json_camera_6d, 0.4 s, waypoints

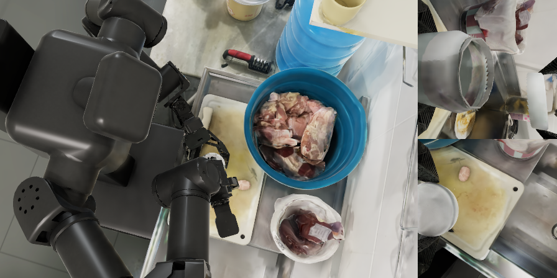R 12 152 1072, 0 25 97, -96 27 -7, 76. L 24 121 1217, 46 88 12, -87 47 -13, 79. Camera 1314, 0 -25 -97
{"right": {"position": [0.012, 0.152, 1.072], "rotation": [0.280, 0.929, -0.241, -0.960, 0.270, -0.073], "gripper": 0.076}, "left": {"position": [0.024, 0.121, 1.217], "rotation": [0.169, 0.048, -0.984, -0.872, 0.472, -0.127], "gripper": 0.079}}

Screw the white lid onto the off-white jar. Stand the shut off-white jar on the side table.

{"right": {"position": [0.008, 0.101, 1.084], "rotation": [0.538, 0.814, -0.217, -0.843, 0.521, -0.135], "gripper": 0.057}, "left": {"position": [0.024, 0.121, 1.217], "rotation": [0.168, 0.047, -0.985, -0.872, 0.473, -0.127], "gripper": 0.057}}
